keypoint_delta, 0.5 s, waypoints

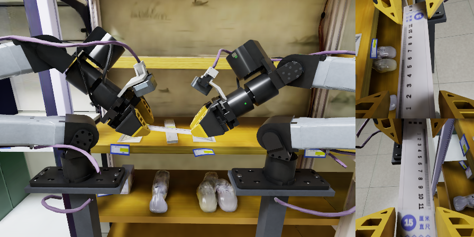R 41 166 444, -85 53 0, 4 6 100, 34. L -70 159 447, 75 66 7, -6 17 -98, 42. Camera 282, 0 31 95, 100 0 0

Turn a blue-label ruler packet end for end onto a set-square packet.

R500502500503503502503504492 L504497503505497492505486520
